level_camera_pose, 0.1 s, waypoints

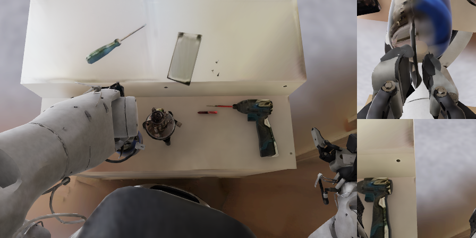R 408 719 147, 3 28 96, 100 1 -4, 120. L -153 767 122, -10 99 -1, 99 10 11, 10. Camera 984, 0 97 23, 100 0 0
R602680287503528596600501496120 L462692281490599499599510511010

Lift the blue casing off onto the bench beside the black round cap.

L461707279489599497599511511000
